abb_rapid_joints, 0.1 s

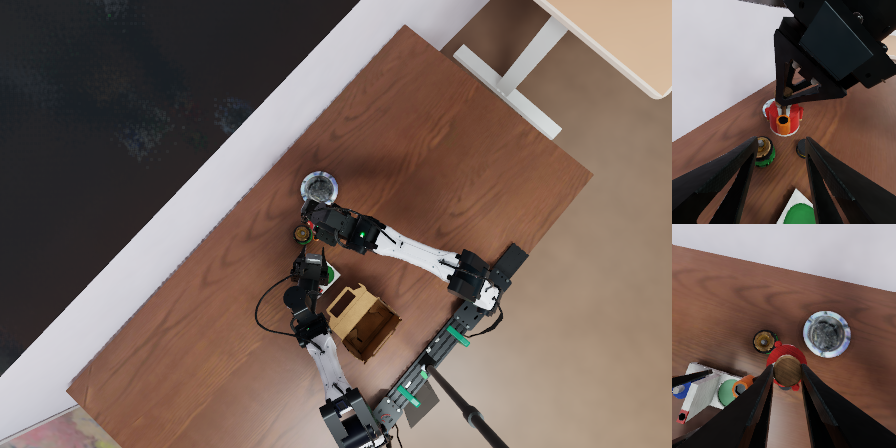R joints 18 120 104 -41 1 3, 512 -94 164, 53 13 -84, 25 -97 0, 29. L joints -22 114 66 24 32 13, 469 -22 157, 54 -77 -34, -82 -57 -1, 47. Camera 358 -5 1345, 10 -9 -99, -75 -66 -1
T_ROB_R: MoveAbsJ [18.3,119.6,104.0,-41.1,1.1,2.8], vmax, fine, tool0;
T_ROB_R: g_MoveTo 29.0;
T_ROB_L: MoveAbsJ [-21.6,113.8,66.3,24.5,32.4,13.2], vmax, fine, tool0;
T_ROB_L: g_MoveTo 47.1;

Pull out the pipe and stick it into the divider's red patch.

T_ROB_R: g_MoveTo 17.8;
T_ROB_L: MoveAbsJ [-22.5,115.8,68.9,23.7,31.8,11.9], vmax, fine, tool0;
T_ROB_L: g_MoveTo 34.5;
